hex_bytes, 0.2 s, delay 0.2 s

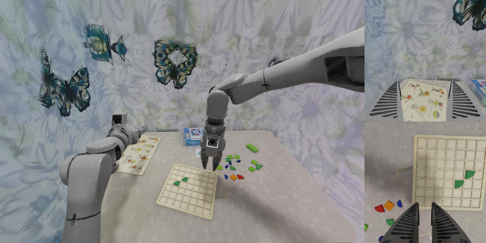R 122 519 473, 0 100 0, -97 0 25, 31. L -242 389 601, -9 34 93, 99 0 10, 119. Base. Camera 581, 0 51 86, 100 1 0

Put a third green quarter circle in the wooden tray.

74C5E18AA80C7F15ADC0C800800800800800800030800800800
